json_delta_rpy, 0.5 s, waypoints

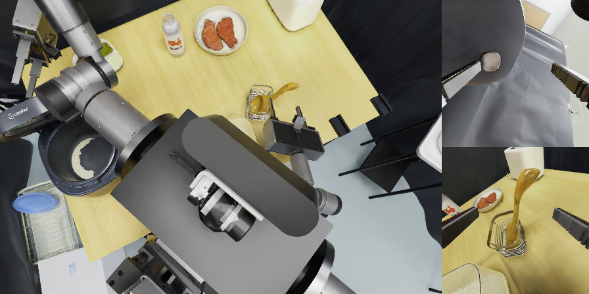R 360 50 185, 67 62 -41, 51 -79 -35, 92. L -76 505 410, -83 -56 -4, 18 -33 93, 91. Camera -1 0 973, 17 14 -97, 64 -77 0

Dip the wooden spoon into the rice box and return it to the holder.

{"right": {"position": {"x": 44.0, "y": 39.3, "z": -28.1}, "rotation": {"roll": 0.4, "pitch": -0.5, "yaw": 0.0}}, "left": {"position": {"x": 0.2, "y": 0.2, "z": 0.1}, "grip": 1.00}}
